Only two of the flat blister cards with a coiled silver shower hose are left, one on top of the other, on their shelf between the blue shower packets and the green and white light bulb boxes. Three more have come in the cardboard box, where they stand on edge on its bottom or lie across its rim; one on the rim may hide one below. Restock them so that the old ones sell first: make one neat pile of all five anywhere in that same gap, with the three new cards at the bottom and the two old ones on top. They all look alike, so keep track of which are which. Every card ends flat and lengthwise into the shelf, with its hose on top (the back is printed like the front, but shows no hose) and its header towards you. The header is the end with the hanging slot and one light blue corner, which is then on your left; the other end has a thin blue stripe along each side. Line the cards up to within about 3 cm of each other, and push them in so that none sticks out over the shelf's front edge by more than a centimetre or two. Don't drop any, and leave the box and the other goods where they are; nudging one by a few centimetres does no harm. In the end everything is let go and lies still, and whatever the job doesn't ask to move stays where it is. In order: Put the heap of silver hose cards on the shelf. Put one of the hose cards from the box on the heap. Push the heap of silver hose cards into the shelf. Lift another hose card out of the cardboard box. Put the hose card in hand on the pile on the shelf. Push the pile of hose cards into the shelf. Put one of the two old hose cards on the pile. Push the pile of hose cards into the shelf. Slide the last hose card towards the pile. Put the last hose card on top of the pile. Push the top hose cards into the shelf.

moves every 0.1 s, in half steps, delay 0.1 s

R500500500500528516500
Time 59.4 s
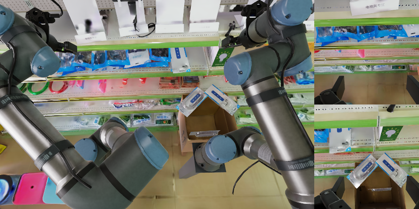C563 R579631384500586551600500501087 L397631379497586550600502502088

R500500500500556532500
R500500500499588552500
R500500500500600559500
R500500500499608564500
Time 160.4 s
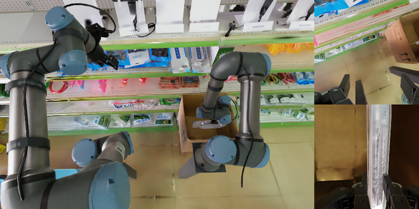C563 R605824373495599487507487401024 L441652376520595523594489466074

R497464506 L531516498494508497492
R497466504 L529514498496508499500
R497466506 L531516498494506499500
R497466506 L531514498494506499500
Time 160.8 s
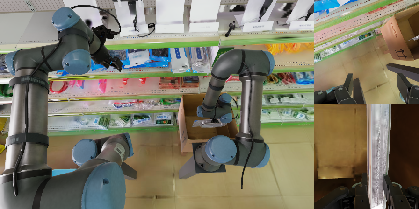C563 R604818373495599487507487401024 L446655376522596519592487463066

R497464506 L531516498494508497500
R497464504 L529514498496508497500
R497474504 L520510499496506497500
R497476504 L520510499496504499495
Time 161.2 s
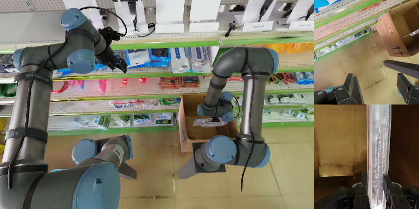C563 R604812374495599487507487401024 L451657375524596515590484459066

R497474504 L522510499496506499495
R497466506 L531514498496508499495
R497464506 L529514498494508497500
R497464506 L531514498494506497500
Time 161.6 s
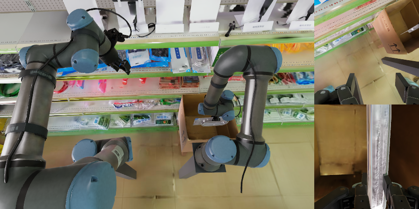C563 R604807374495599487507487401024 L456660375525596511588482456061

R497464504 L529514498494506497500
R497466504 L531514498496508499500
R497466504 L530514500496508499500
R497476506 L522508501
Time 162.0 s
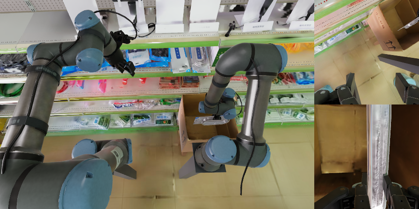C563 R604802373495599487507487401024 L460662374526596507586480453061

R497474506 L520508501496504499500
R496472503 L522510499496506497500
R496464503 L529514498494508497500
R496466503 L529514498494508497500
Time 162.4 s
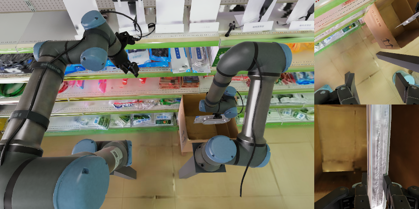C563 R603797374495599487507487401024 L465664374527596504584478451061

R497464506 L531514498494506499500
R497466504 L531514498496506499500
R497464504 L531514498496506499500
R497466504 L529514498496508497500
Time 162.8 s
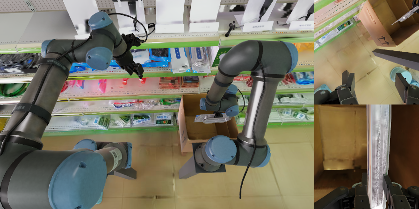C563 R603791374495599487507487401024 L471667374528596499581476447061

R497474506 L520508499496506497500
R494480503499500504490 L520508499496506497500
R492480501497500506490 L524510499496506499500
R490474501495500507490 L531514498494506499500
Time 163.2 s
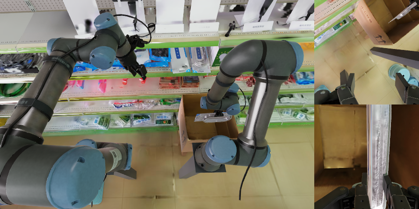C563 R602787373494599486507487401024 L475669373529596496579473445061

R492474503495502507490 L531514498496506499500
R490474503495502507490 L531514498496506497500
R492474503495500507490 L531514498496508497500
R489474505495500507490 L529514498494508497500
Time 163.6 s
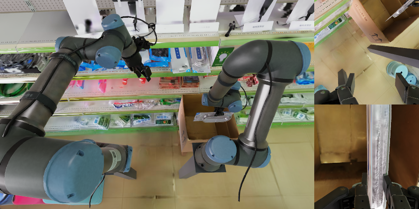C563 R601782373490598482507483402024 L480672373530595492576471442061

R491474505497500508490 L529512498494508499500
R494480503 L520508499496504499500
R494484503497500506490 L522510499496504499500
R492486501495500507490 L524512499496506497500
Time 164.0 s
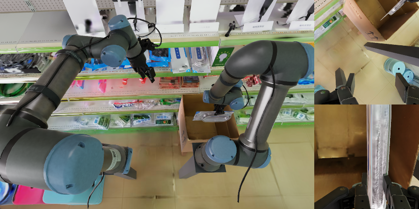C563 R599779372486597480507481402024 L485674373530595487574469440061

R490484503495502509490 L531514498496508497500
R490484501495502507490 L529512498496508499500
R490484503495502507490 L531514498496506499500
R490482503495500507490 L531514498494506499500
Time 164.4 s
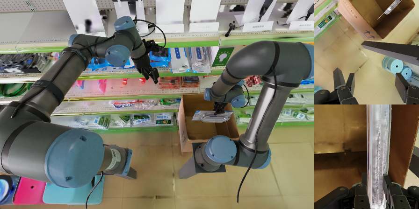C563 R598776372481595476508477403024 L490676372530594484571466438061

R490482503495500509490 L531514498494506497500
R488484502495500509490 L529512498494508497500
R492488503495500507490 L520510499496506499500
R492488503497500506490 L520510499498504500500
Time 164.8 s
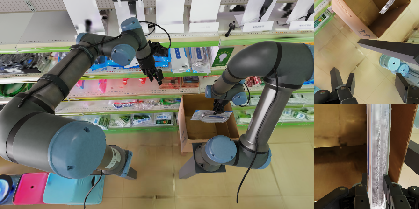C563 R596774371476593472509473404024 L495679372531593479568463436061

R494486501495500507490 L524512499496504499500
R490486501495502509490 L531514498496506497500
R490486503495502509490 L531514498494508497500
R490486503495502507490 L529514496496508497500
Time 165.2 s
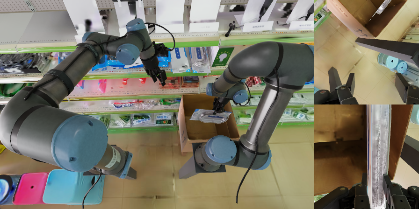C563 R594772371472591468510470405024 L499681372530592476566462435061

R490484503495500507490 L529514498496508499500
R490484501495500509490 L531514498496506499500
R490484501495500509490 L530514500494506499500
R494488503497500506490 L520510499496504499500
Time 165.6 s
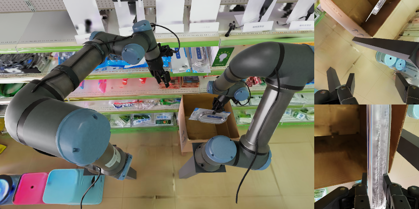C563 R592770370467588465511467406024 L504683371530591473563460433061

R494490503497500506490 L521510497496506499500
R492490503497500508490 L525510497496506497500
R490488501495502509490 L531514498496508497500
R490490501495502509490 L529514498496506497500
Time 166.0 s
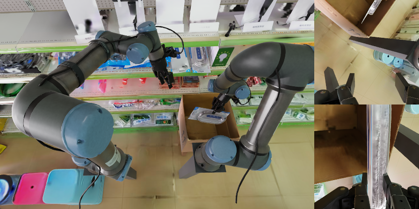C563 R591768370462585462513464407024 L509686371530590469559457432061

R490490501495502509490 L529514498496506499500
R490490501495500509490 L531514498494506499500
R490490499495500509490 L531514498496508499500
R490490499495500509490 L531514498496508497500
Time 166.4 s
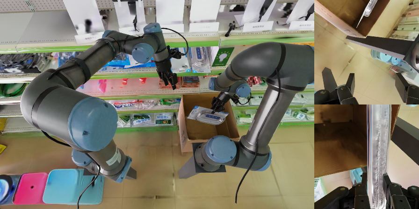C563 R589767369457581459514461409024 L515688370529589465556455431061

R494492501497500508490 L520510499498506498500
R494492501497500508490 L520510499496504497500
R492492501495502507490 L523512497496504499500
R490492501495502509490 L531514498494506499500
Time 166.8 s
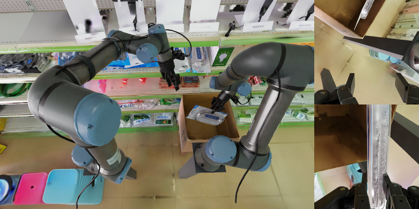C563 R588765369453577457516459410024 L519690370529588462553453430061

R490492501495502509490 L531514498496508499500
R490492501495500509490 L531514498496508497500
R490492501495500509490 L529514496496506497500
R490492501495500509490 L529514498494506499500
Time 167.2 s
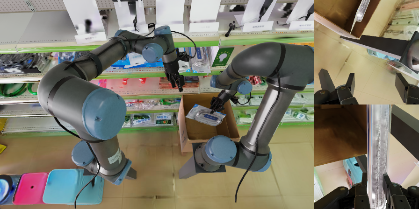C563 R586764368449572454518457412024 L524693369528587459550450429061

R490490501495502509490 L529514498494506499500
R494492501497500508490 L522512499496506499500
R494492501497500508490 L521512497498504498500
R492494499497500508490 L525512497496506499500
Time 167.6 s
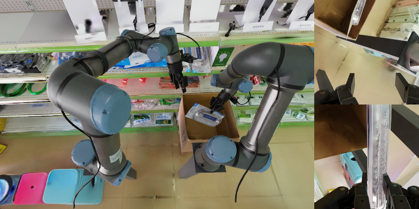C563 R584762368445568452520455413024 L529695369527585455547448429061

R488490498495502509490 L531514498496506497500
R490490499495502509490 L531514498496508499500
R490490501494502511490 L529514498496506497500
R490492501494502511490 L529514498494506499500
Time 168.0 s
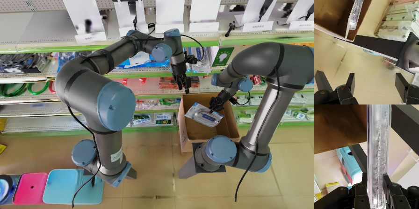C563 R583761367440563450522453414024 L534697369526584452544446428061

R490490501494500511490 L529516498494506497500
R492492501495500507490 L525512497496506499500
R486486498492502513490 L514508498
R480480497488502517490 L504502499
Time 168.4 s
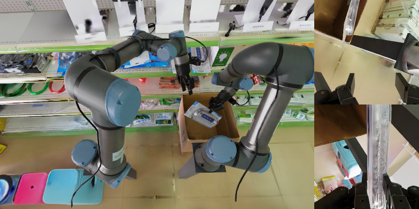C563 R581760367437558448525452416024 L538700368525582449541443428061

R478476497487502520490
R484482498490502517490
R484484498490502515490
R486484498490502513490
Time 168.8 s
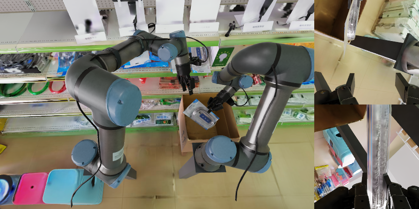C563 R578756366430545445530448420024 L539700368524582449540443428061

R486482498492502513490
R488484498492502511490
R490486501493500509490
R492490501495500509490
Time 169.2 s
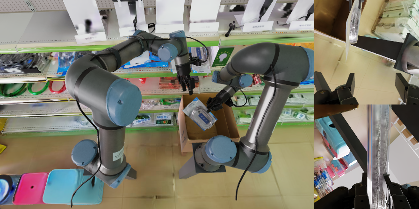C563 R575753365426536443533446423024 L539700368524582449540443428061

R492490501495500509490
R492490499495502507490
R492490501495502505490
R492492501497502506490
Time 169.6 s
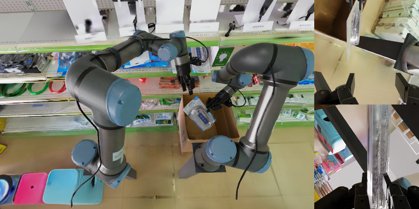C563 R574751364424531442535445424024 L539700368524582449540443428061

R494492501497500506490
R494494501497500506490
R496494501
R496494501497500504490
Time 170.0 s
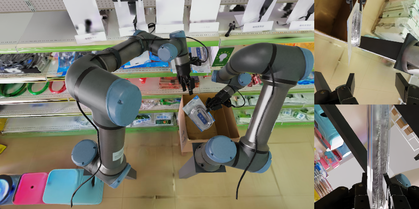C563 R573750364423527442537445425024 L539700368524582449540443428061

R496494501497500504490
R496494501497500504490
R496496501497502504490
R496494501497500504490
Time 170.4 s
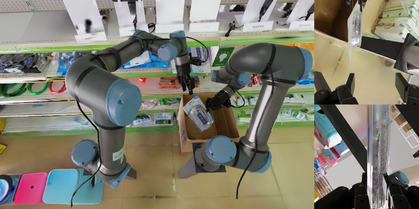C563 R572749364422524442538444426024 L539700368524582449540443428061

R496494501497500504490
R496494501497500504490
R496496501
R496496503497502504490
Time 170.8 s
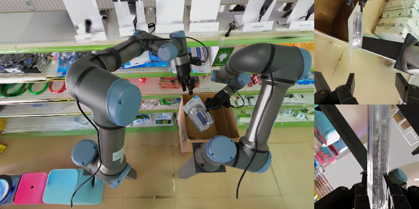C563 R572748364422521441539444427023 L539700368524582449540443428061

R496494501
R496496501
hold
hold
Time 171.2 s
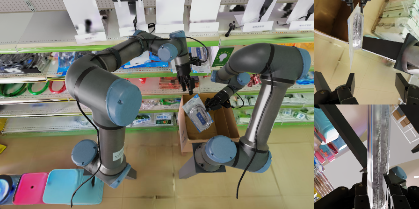C563 R571748364421519442540443428023 L539700368524582449540443428061

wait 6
L506510503
L509522507502500498500
L513528510
L513528510
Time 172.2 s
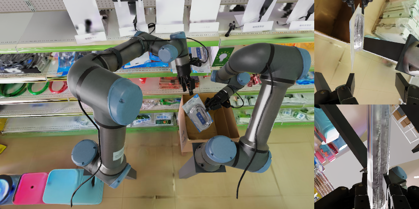C563 R571748364421519442540443428023 L539702369524582449540444428061

L513528510500502498500
L513524510
L513524510
L513524510
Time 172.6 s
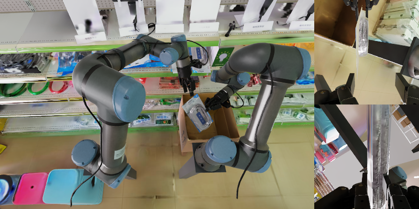C563 R571748364421519442540443428023 L542708370525583449539444427061

L513528510502502498500
L513526508
L513528508
L511528508
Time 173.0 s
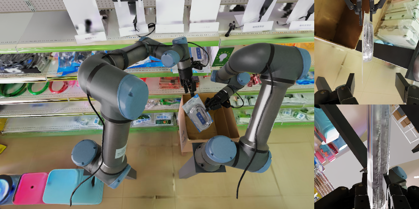C563 R571748364421519442540443428023 L544713372525583450538444426061

L512526502502500498500
L511522495
L510520489
L507518491
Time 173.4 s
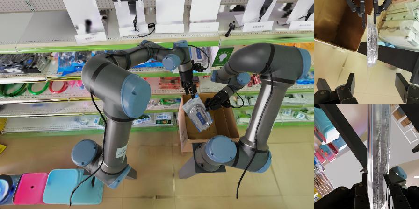C563 R571748364421519442540443428023 L545717372526583451538444426061

L505518491
L505516493
L505512495
L505510495
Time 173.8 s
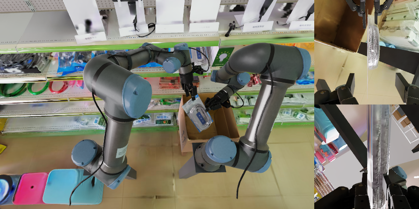C563 R571748364421519442540443428023 L546721371526583451538444426061

L505510495
L505510493
L505510495
L503508494
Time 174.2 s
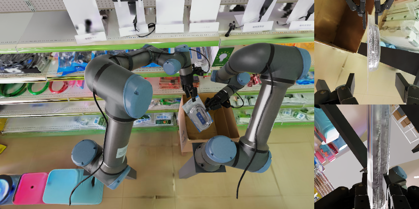C563 R571748364421519442540443428023 L547722370526583451538444426061

L503508496
L503506494
L504506497
L503506496
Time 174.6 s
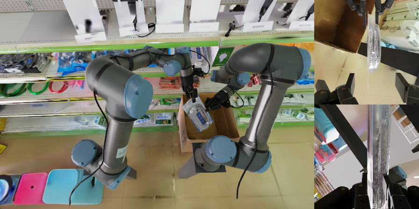C563 R571748364421519442540443428023 L547724369526583451538444426061

L503506496
L503504496
L503504496
L502504498
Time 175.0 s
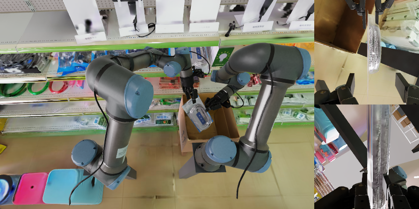C563 R571748364421519442540443428023 L548725368526583451538444426061

L503504496
L503504496
L503504496
L502504498
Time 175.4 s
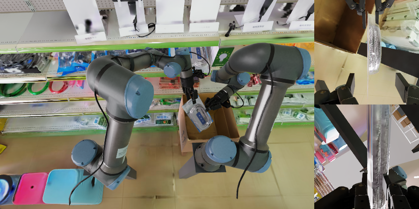C563 R571748364421519442540443428023 L548726368526583451538444426061

L502504498
L503504496
L503504496
L502502498500500500460
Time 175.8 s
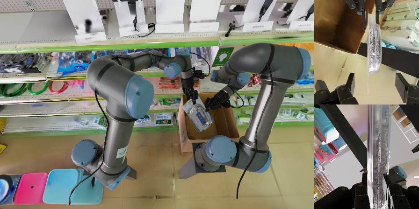C563 R571748364421519442540443428023 L548726367526583451538444426061

L502500500500500500460
L502500500500500500460
L500498500500500500460
L500498500500500500469
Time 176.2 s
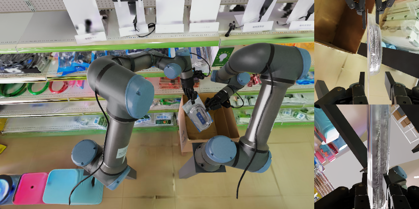C563 R571748364421519442540443428023 L548727367525583451538444426027

R500500500500500502478 L500498500500500500478
R500500500500500502478 L502498500500500500478
R500500500500500502478 L502498500500500500478
hold
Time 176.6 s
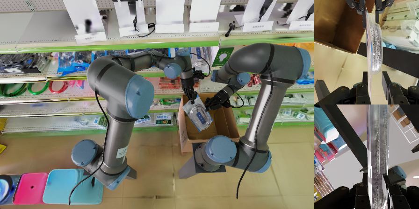C563 R571747364421519442540444428022 L548727367525583450538444426023

hold
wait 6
R500500500500500500533
R500500500500500500533
R500500500500500500533
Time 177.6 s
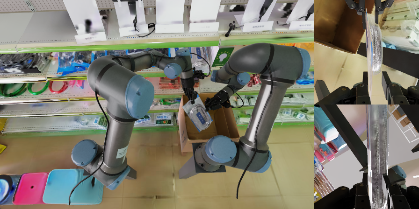C563 R571748364421519442540444428026 L549726367525583450538444426023

R500500500500500500524
R500500500500500500512
hold
hold
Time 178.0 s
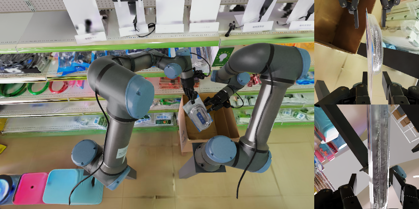C563 R571748364421519442540444428055 L549726367525583450538444426023

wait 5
R511498508
R520496515
R528494518
R526494518
R526494518
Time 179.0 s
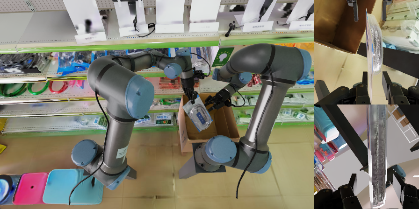C563 R574747366421519442540444428055 L549726367525583450538444426023

R526494520
R520496515
R520496515
R522496515
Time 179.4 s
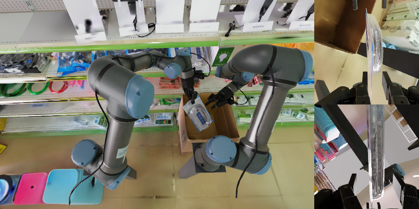C563 R578746370421519442540444428055 L549726367525583450538444426023

R526494518
R526494518
R526494518
R526494518
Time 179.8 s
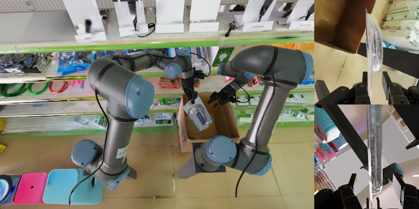C563 R582745373421519442540444428055 L549726367525583450538444426023

R526494518
R522494519509504493500 L493492507502490502490
R517494520518506486500 L488484515503480504490
R511492520522508483500 L487476518505476505490
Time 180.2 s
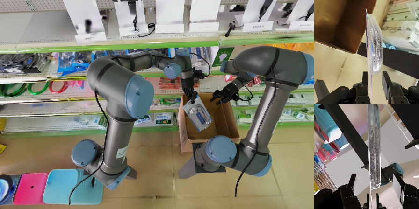C563 R587744376421522443538445426055 L548726368526583452541445427023

R506492517522508485500 L488474517506476503490
R502492512522510485500 L486474516504474503490
R498492512524510485500 L484474516504472501490
R499494508517508490500 L490482511502482500490
